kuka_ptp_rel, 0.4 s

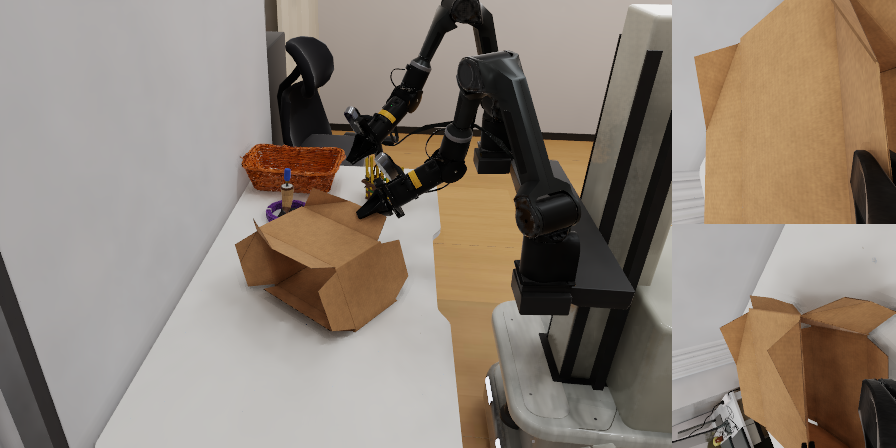R joints 14 108 -38 -46 -39 107, 374 -117 211, 58 59 -55, -39 -39 -83, 0. L joints -60 125 -51 -82 -57 85, 334 78 161, 84 18 -51, -37 -49 -79, 3. Camera 276 1183 758, 9 -87 -49, -99 -11 0

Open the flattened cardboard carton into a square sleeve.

L: PTP_REL {A1 -1.49, A2 -1.60, A3 3.84, A4 0.00, A5 -0.80, A6 -2.55}
L: GRIP(0.0)
